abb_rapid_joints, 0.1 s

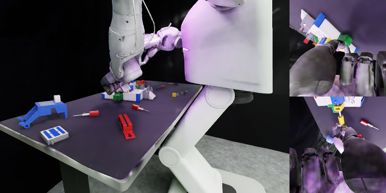R joints 79 -28 -4 116 -137 22 -34, 392 108 224, 53 23 -81, -56 -62 -55, 53, tips -44 -63 202, -42 -126 201, -18 -75 99, 1 -78 90, 19 -87 80. L joints 113 -52 -67 103 -57 -39 -7, 432 203 72, 15 -52 -84, 97 25 2, 2, tips -37 90 190, -37 99 190, -17 75 101, 3 76 93, 21 82 84. Camera -30 775 243, 47 -85 -26, -88 -48 0
T_ROB_R: MoveAbsJ [78.6,-28.2,-4.0,116.3,-137.4,21.8,-33.7], vmax, fine, tool0;
T_ROB_R: g_MoveTo 53.5;
T_ROB_R: Set_thumb [-44.2,-63.3,202.2];
T_ROB_R: Set_index [-41.8,-126.0,201.0];
T_ROB_R: Set_middle [-17.5,-74.6,98.9];
T_ROB_R: Set_ring [1.1,-78.3,90.5];
T_ROB_R: Set_little [19.4,-86.6,80.0];
T_ROB_L: MoveAbsJ [112.8,-51.8,-67.4,103.4,-57.3,-38.9,-7.1], vmax, fine, tool0;
T_ROB_L: g_MoveTo 1.8;
T_ROB_L: Set_thumb [-36.7,90.4,189.8];
T_ROB_L: Set_index [-36.9,98.8,189.7];
T_ROB_L: Set_middle [-16.6,74.8,100.8];
T_ROB_L: Set_ring [2.7,75.8,92.7];
T_ROB_L: Set_little [20.6,82.5,84.2];

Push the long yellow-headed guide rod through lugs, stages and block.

T_ROB_R: g_MoveTo 55.4;
T_ROB_R: Set_thumb [-44.1,-63.6,202.2];
T_ROB_R: Set_index [-41.4,-125.1,200.9];
T_ROB_L: MoveAbsJ [112.6,-51.3,-67.1,103.4,-57.4,-38.9,-7.5], vmax, fine, tool0;
T_ROB_L: g_MoveTo 3.6;
T_ROB_L: Set_thumb [-36.6,90.7,189.6];
T_ROB_L: Set_ring [2.8,75.7,92.8];
